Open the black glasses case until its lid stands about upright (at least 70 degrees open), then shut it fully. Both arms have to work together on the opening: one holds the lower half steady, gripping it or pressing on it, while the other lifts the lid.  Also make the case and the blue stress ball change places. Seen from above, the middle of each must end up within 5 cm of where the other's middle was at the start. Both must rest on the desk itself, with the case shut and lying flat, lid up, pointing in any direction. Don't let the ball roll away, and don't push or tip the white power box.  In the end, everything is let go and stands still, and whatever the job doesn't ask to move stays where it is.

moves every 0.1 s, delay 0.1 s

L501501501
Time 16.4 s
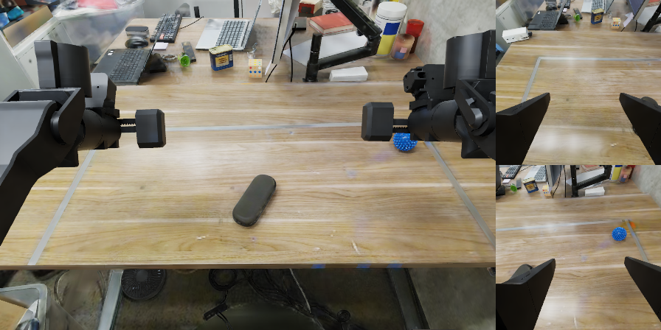C547 R566592358500564577600502499086 L439593356497565576600500503087

L503504504501502500500
L506508509501503500500
L511512513502505499500
L514515515503506499500
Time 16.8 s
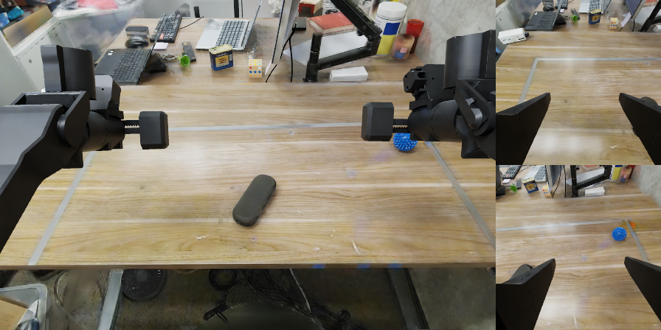C547 R566592358500564577600502499086 L440595358499565576600500501086

L517520517503507499500
L520523518503508499500
L523526518504509498500
L526529516504510498500
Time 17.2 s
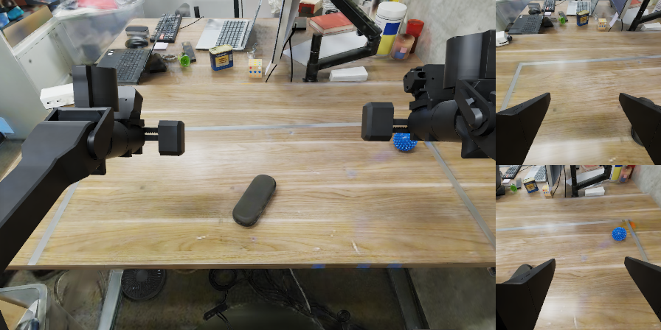C547 R566592358500564577600502499086 L449605365510561579599498489086

L528530514505511498500
L531533511505512499500
L531532507506513498500
L532533501505513498500
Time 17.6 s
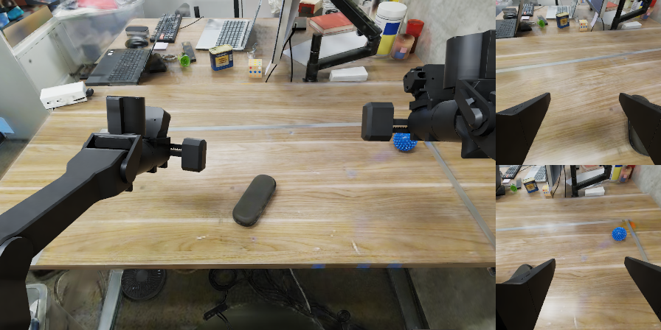C547 R566592358500564577600502499086 L459616369522556580597497475086

L531533497506513498500
L531532493506513498500
L529530488506512498500
L528526484506512498500
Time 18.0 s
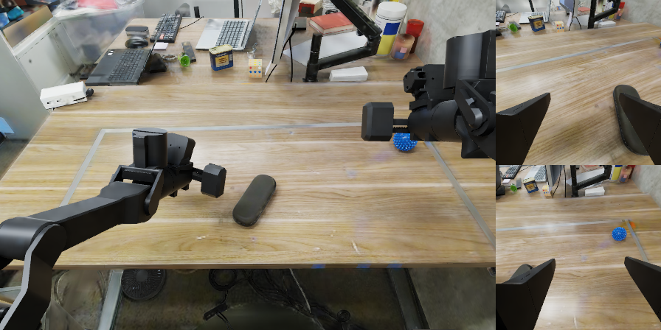C547 R566592358500564577600502499086 L471629367538549579591496458086

L526525481505512498500
L523522478505512498500
L520519477505511499500
L518516476505510499500
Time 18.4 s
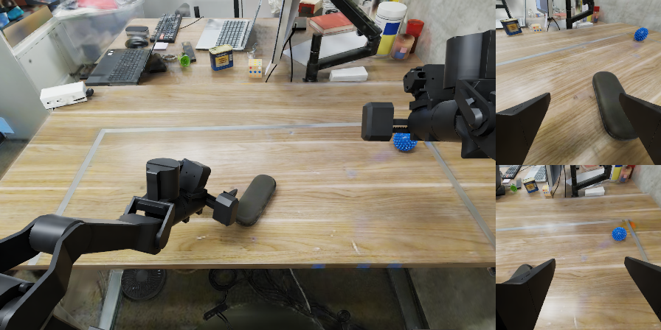C547 R566592358500564577600502499086 L481639359552542575583497444086

L515514477504509499500
L512511478504508498500
L510508481504507499500
L508506484503506499500
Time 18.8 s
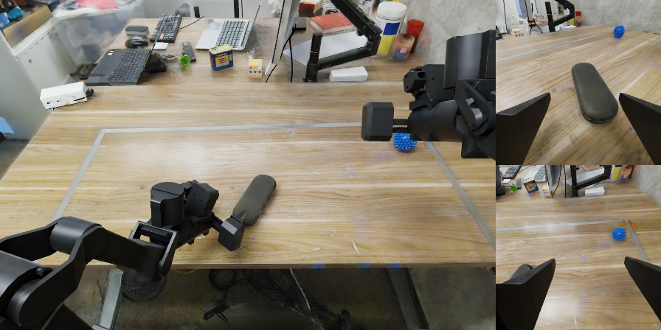C547 R566592358500564577600502499086 L487644350561536570575499434086

L505503488502504499500
L503502493
L501501497
hold
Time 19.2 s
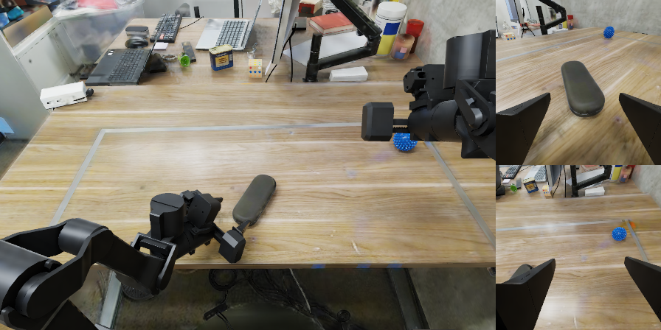C547 R566592358500564577600502499086 L489645346565534568572500430086

hold
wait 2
L502506502
L504511503
L505512504
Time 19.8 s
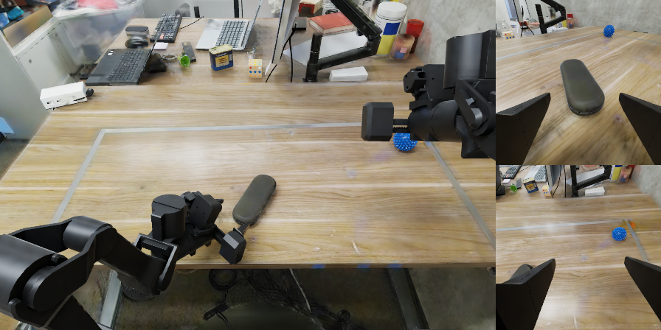C547 R566592358500564577600502499086 L489647346565534568572500430086

L505512504
L506513504
L504509502
L504508504
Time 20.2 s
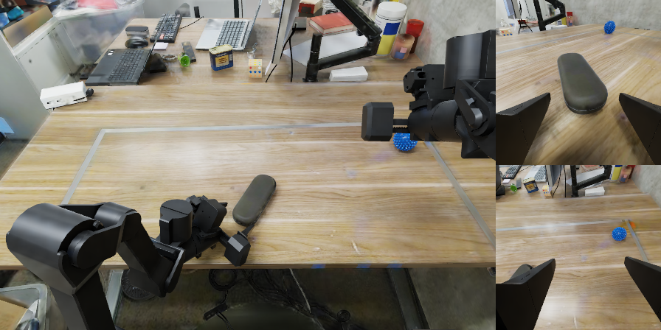C547 R566592358500564577600502499086 L491652347565534568572501431086

L505508506
L506509506
L505508505
L504507504
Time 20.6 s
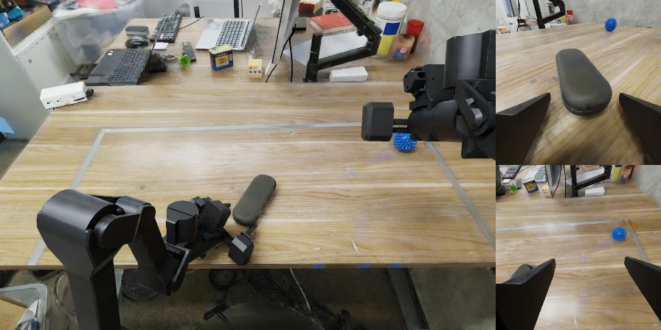C547 R566592358500564577600502499086 L493655349565534568572501431086

L503504503
L502503502500500500460
L500501501500500500460
L500500500500500500460
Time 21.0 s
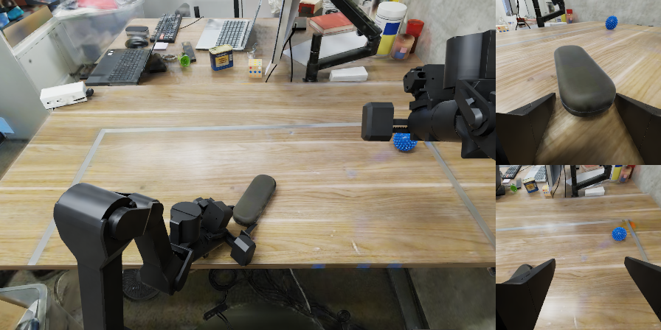C547 R566592358500564577600502499086 L494657350565534568572501431062

L500500500500499500460
L509488505500500499460
L517477510500500500460
L513482508
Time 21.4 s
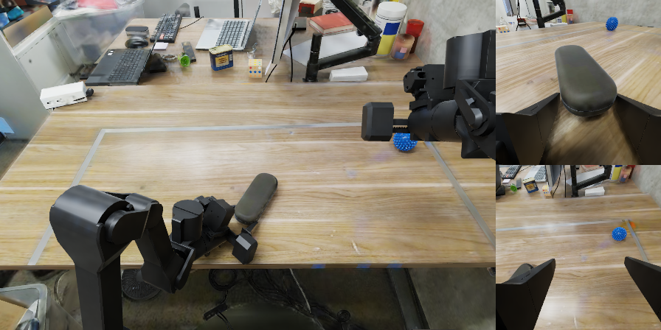C547 R566592358500564577600502499086 L496655351565535568572500431062

L504493503
hold
hold
L504500502
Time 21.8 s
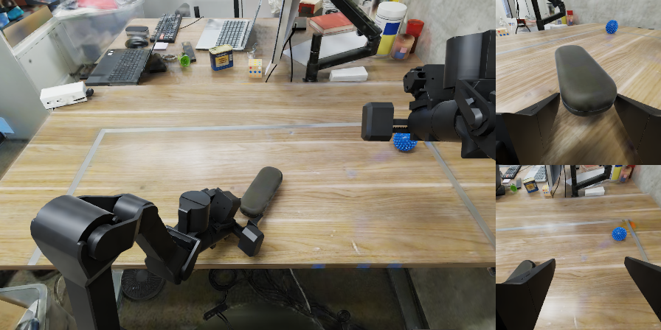C547 R566592358500564577600502499086 L498652353564535568572501431062

L511502507500497500490
L522503513499494500490
L531504516499491499490
L539507515499490499490
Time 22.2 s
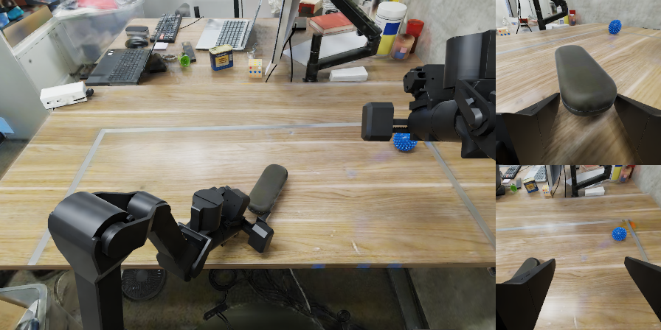C547 R566592358500564577600502499086 L504653356561536571576501435061

L543507511500490499490
L543506507500490499490
L539505502501490499490
L531504499501492499490
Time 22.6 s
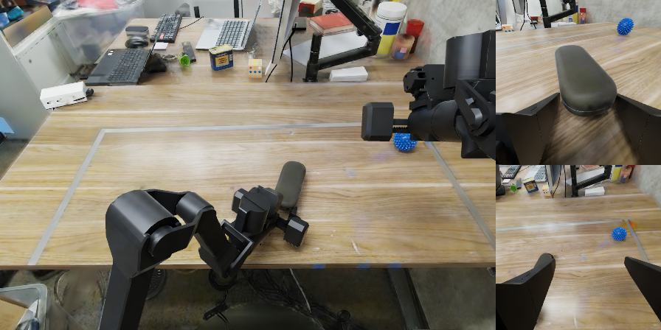C547 R566592358500564577600502499086 L520656360551535578584500445061

L519503498501495499490
L508501500
hold
hold
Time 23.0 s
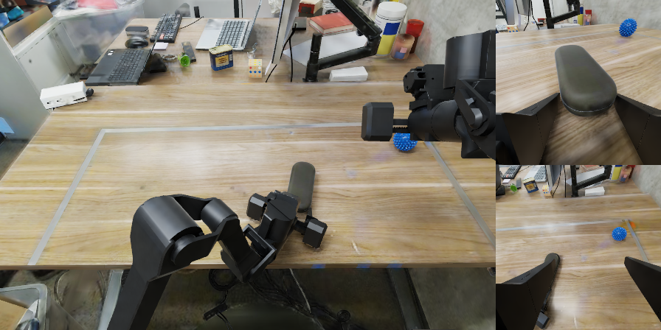C547 R566592358500564577600502499086 L527657359546534582587501451061

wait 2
R498502502499500501500
R494507508496500503500
R488514515492499505500
R482522521489499507500
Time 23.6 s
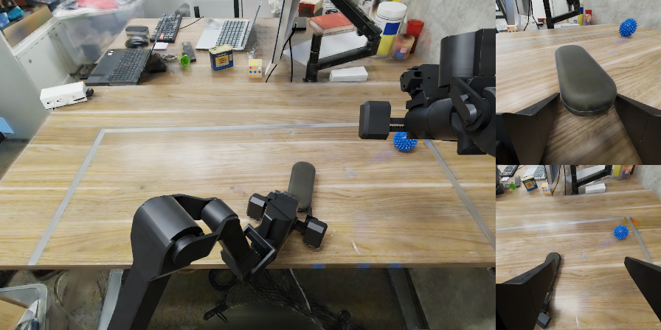C547 R565594360499567574600504498086 L527657359546534582587501451061

R475531525485500509500
R470537528482500510500
R467543527480501510500
R464549525479502509500
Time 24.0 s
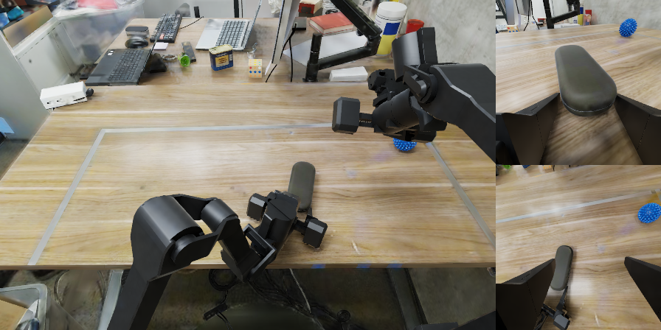C547 R555607370490581558599515496086 L527657360546534582587501451061

R462554522479503508500
R462554517479503507500
R464553512480503506500
R469548507482503504500
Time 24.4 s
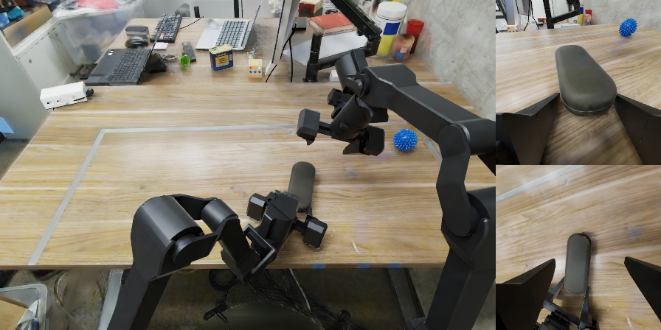C547 R540629378483593533596523486086 L527657360546534582587501451061

R474542503485503503500
R480532500489502502500
R488519500493502501500
R495507501
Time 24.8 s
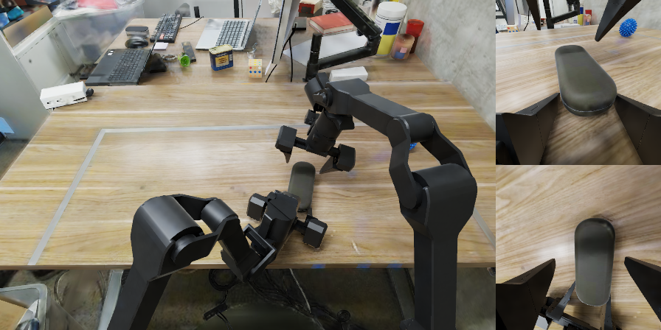C547 R531645378480597515595523478086 L527657360546534582587501451061

hold
hold
hold
hold
R495501502500500500460
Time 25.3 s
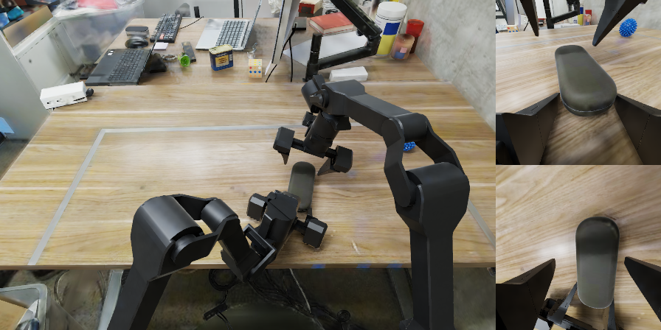C547 R530646378480597514595522477086 L527657360546534582587501451061

R489502504500500500460
R486502505501500500460
R486503504500500500460
R486504504500500500472
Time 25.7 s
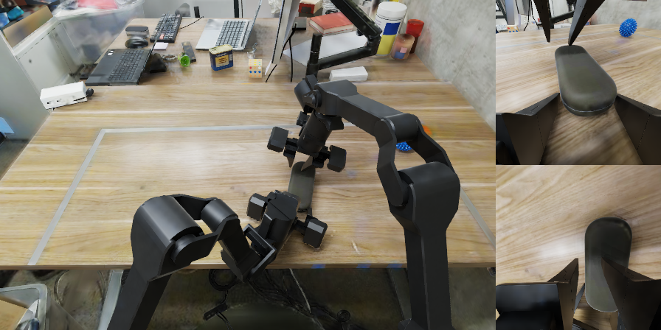C547 R526647380480597514595523477022 L527657360546534582587501451061

R487504504500500500484
R489506503
R491509503
R491511503
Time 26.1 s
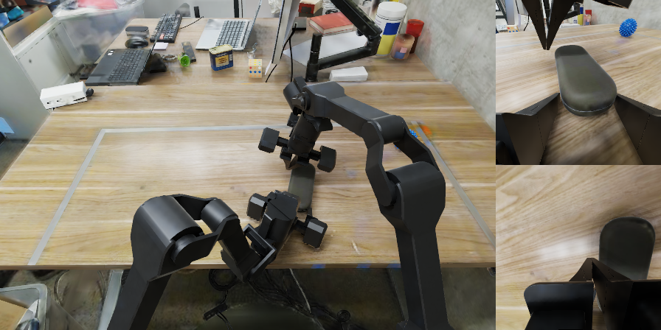C547 R521649381480597514595523477000 L527657360546534582587501451061

R492510503
R496511501
R501513501
R503515500
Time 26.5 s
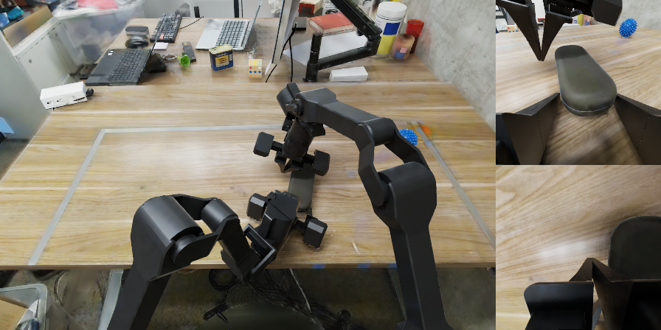C547 R519653382480597514595523477000 L527657360546534582587501451061

R501510499
R505506498
R510503498
R508500498
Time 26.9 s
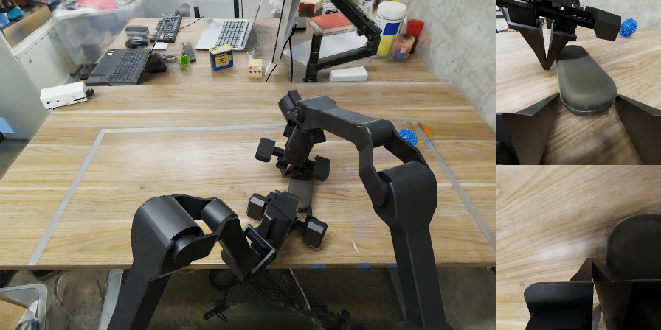C547 R520657381480597514595523477000 L527657359546534582587500450061

R505497499
R504492499
R505489498
R508485498
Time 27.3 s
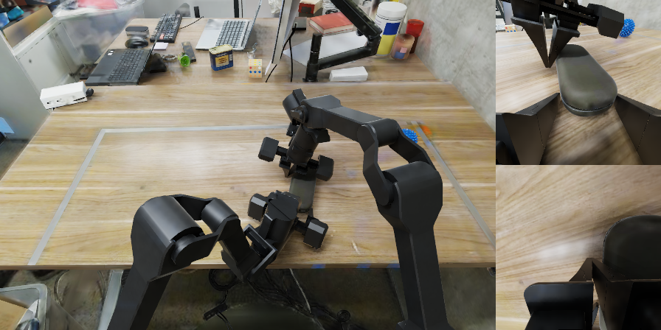C547 R522655381480597514594523477000 L528657359547534581586500450061

R510482498
R512481497
R514482497
R517485496
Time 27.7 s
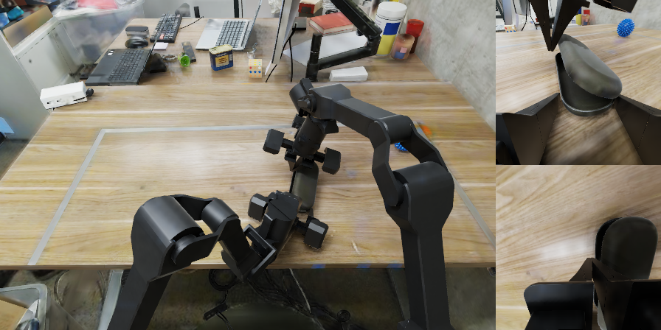C547 R525648380479597514594524477000 L528657359547534581586500449061

R520487496
R521489494
R521490494
R520491495
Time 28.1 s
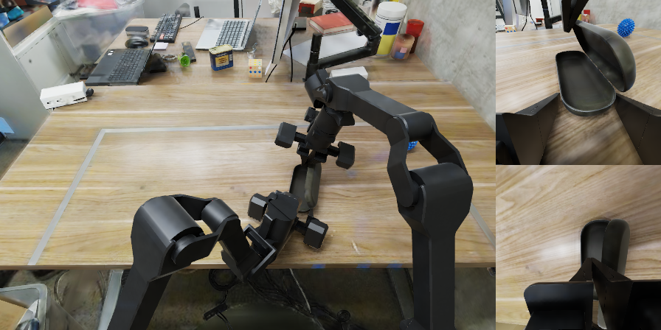C547 R532642379479597514594524477000 L527657359547534581586500450061

R517490495
R509493497 L502500499
R503498499 L501500499
hold
